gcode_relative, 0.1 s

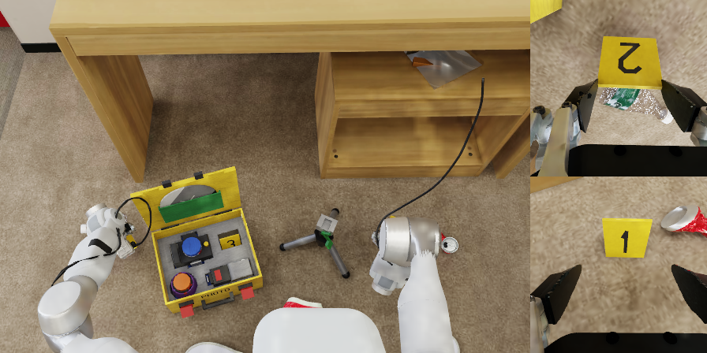R 554 -356 84, 63 -30 -72, -43 -90 0, 89. L 541 545 105, 25 18 -95, -56 83 1, 66. Camera -8 50 1581, 47 1 -88, 0 -100 -1

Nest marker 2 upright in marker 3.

T1 G91 G1 X0.0 Y0.0 Z0.0 A0.0 B0.0 C0.0 S89.6
T2 G91 G1 X-14.8 Y-10.5 Z21.6 A0.6 B0.1 C-1.2 S43.1
